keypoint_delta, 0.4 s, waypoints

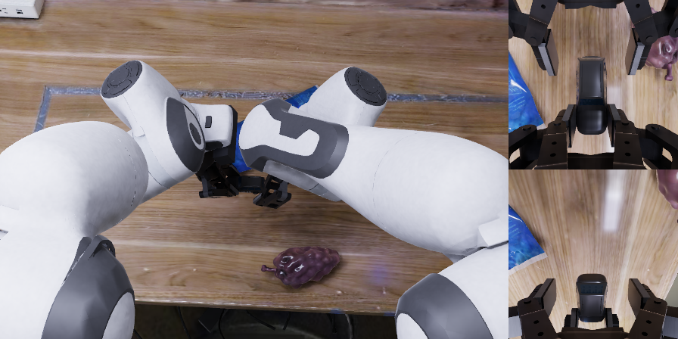R 13 992 496, -42 91 1, -3 -1 -100, 64. L -43 992 499, 42 91 -2, -4 0 -100, 27. Camera 1144, 0 89 47, 100 0 0

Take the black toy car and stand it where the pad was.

R557469498499500496499500505 L399527508501501527499501473
